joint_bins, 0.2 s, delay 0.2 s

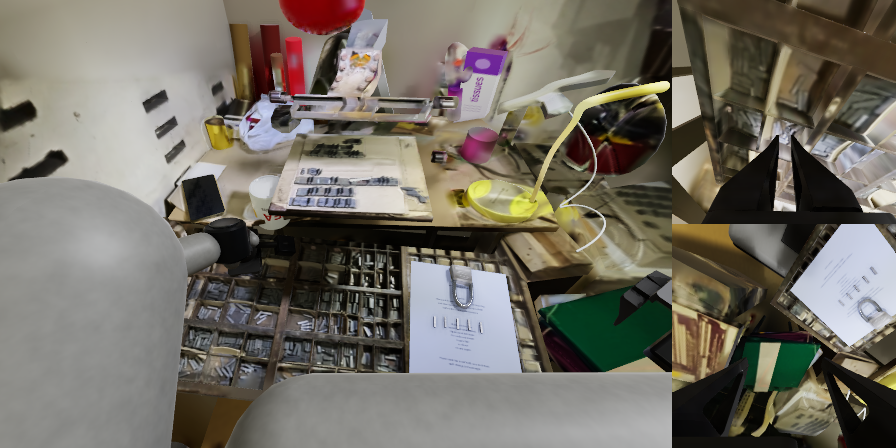R joints -75 119 -92 -129 -26 -24 -54, 220 -364 122, 0 -1 -100, 87 49 0, 89. L joints -26 56 -50 -109 -23 48 -48, 490 266 -69, 24 9 -97, -95 -18 -25, 14. Torso joints 520. Base. Camera 64 61 522, 69 0 -72, 0 -100 0

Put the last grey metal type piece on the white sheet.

128 128 128 128 128 128 128 253 128 128 128 128 128 128 128 43 128 128 128 128
